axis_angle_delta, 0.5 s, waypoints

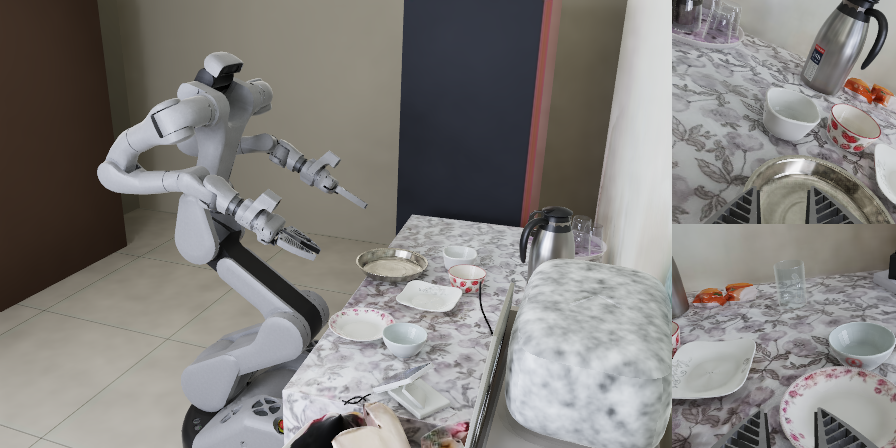R 228 -188 188, 89 9 -45, 5 -99 -10, 28. L 206 265 189, 89 1 -46, 19 -92 35, 29. Base. Camera 914 -1663 865, -36 87 -34, 92 39 0

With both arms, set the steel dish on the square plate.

right position: 3.6 16.7 -7.8; rotation: 0.77 0.54 0.34 19.0; gripper: 2.8
left position: 0.2 1.1 -7.4; rotation: -0.54 0.70 0.47 15.6; gripper: 2.7
base: 0.0 0.0 0.0
